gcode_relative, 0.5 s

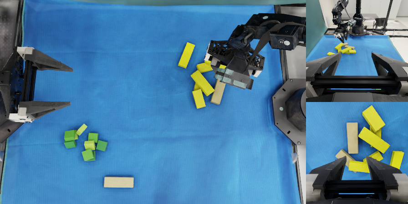R 106 -217 76, -18 6 -98, 32 95 0, 42. L 0 181 278, 0 -99 -10, -100 -1 1, 68. Camera -158 8 801, 23 -2 -97, 0 -100 2

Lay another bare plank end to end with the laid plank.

T1 G91 G1 X-5.6 Y-2.7 Z-15.9 A0.0 B0.8 C0.0 S41.6
